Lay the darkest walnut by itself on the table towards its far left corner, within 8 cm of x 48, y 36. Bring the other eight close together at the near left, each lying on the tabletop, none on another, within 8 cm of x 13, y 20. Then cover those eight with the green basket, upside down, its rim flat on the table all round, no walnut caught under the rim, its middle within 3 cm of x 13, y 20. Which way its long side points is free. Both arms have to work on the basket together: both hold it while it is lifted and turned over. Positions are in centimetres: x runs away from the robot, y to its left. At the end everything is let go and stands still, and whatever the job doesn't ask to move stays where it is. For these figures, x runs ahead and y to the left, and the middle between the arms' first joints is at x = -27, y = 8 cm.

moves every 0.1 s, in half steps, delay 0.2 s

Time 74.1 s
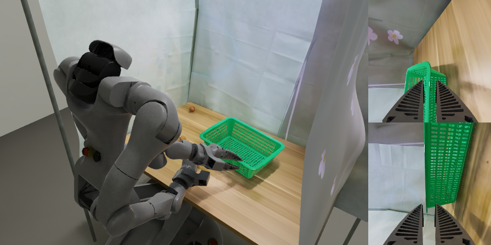C534 R524714517540498592501600502029e443662389 L559707480583548527463585463028e422679490

R503490510503504503500 L510494494
R505492506 L507494496
R504494502e508504491 L505492496
R503496500e509504489 L503492497
R506498500 L503492497
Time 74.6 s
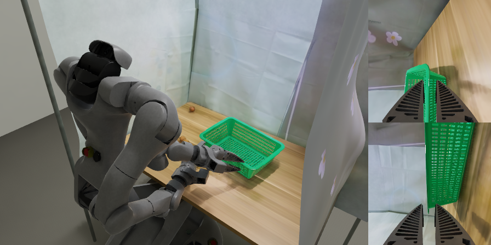C534 R524713518542497591499600503029e442662390 L561708479583548527462586465028e423679489

R506498500 L503492500
L503492500
L502494499
L502494499
hold
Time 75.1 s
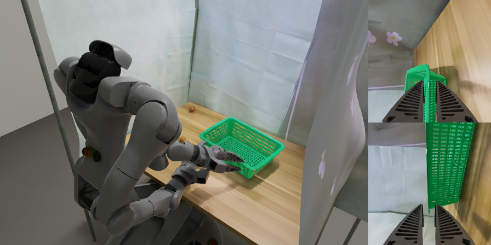C534 R524712519542497591500600504029e443662389 L561707479584548527462586465028e424679489

hold
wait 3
R505498512500502500500 L508504506
R510498521500504500500 L513510512
R511496522502506499500 L513514515
R506498513 L508510509
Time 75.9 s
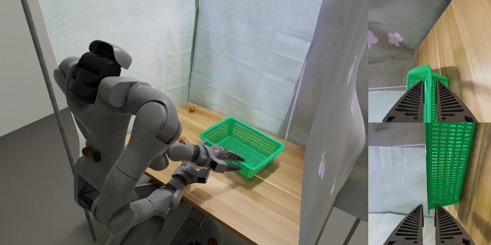C534 R525712520543497590499600503029e443663390 L562707479584547527463586466028e424678489

R505496512e509506495 L506508508
R505496512499502498500e512506492 L506510508
R508498509 L508510509
R508498509 L506510508
R505496509500502500500 L504508507
